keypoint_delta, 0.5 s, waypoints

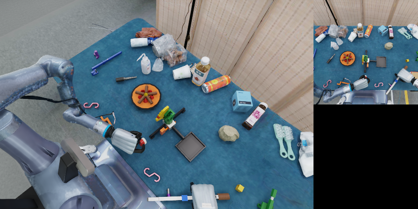R 145 811 2, -27 96 -1, -3 0 100, 33, tips -8 94 118, -22 123 143, -24 79 88, -41 80 80, -57 82 66. L -71 791 222, 51 84 18, 65 -24 -72, 28, tips 0 97 121, 19 121 149, 19 78 80, 37 82 73, 54 83 64. Camera 850, 0 89 46, 100 0 0

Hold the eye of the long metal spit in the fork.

R500500500500500505500500496t500500500i500500500r500500500 L544512449495492535538472500t500500500i500500500
